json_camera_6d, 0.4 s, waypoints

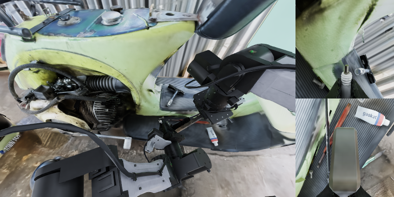R 204 57 430, 16 45 88, 38 79 -47, 11. L 65 105 498, -22 -72 66, 57 -64 -52, 11. Camera 553, 0 -61 -79
{"right": {"position": [0.204, 0.057, 0.430], "rotation": [0.911, -0.409, 0.043, 0.380, 0.795, -0.474], "gripper": 0.011}, "left": {"position": [0.065, 0.105, 0.498], "rotation": [-0.792, -0.262, -0.552, 0.571, -0.639, -0.516], "gripper": 0.011}}

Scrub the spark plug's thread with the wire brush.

{"right": {"position": [0.206, 0.062, 0.429], "rotation": [0.909, -0.414, 0.047, 0.382, 0.782, -0.492], "gripper": 0.000}, "left": {"position": [0.064, 0.103, 0.496], "rotation": [-0.791, -0.252, -0.557, 0.567, -0.641, -0.517], "gripper": 0.000}}
